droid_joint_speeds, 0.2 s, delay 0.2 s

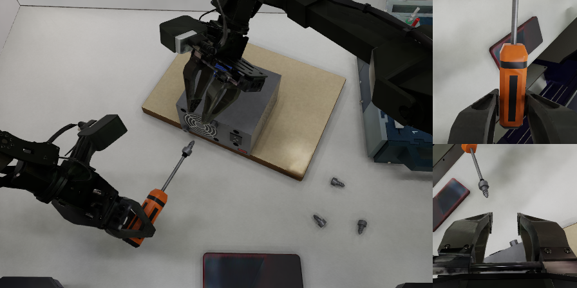R joints 28 36 -18 34 92 -104, 332 39 182, -52 36 -77, 73 66 -19, 29. L joints -13 -17 60 -46 58 41, 148 125 164, -16 -60 -79, -40 -69 60, 24. Camera 22 -6 677, 44 4 -89, 2 -100 -4

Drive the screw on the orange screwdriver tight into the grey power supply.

[-0.02, 0.12, -0.12, -0.10, -0.32, -0.05, 0.57, 0.43, 0.81, -0.30, -0.14, 0.15, 0.60, 1.00]
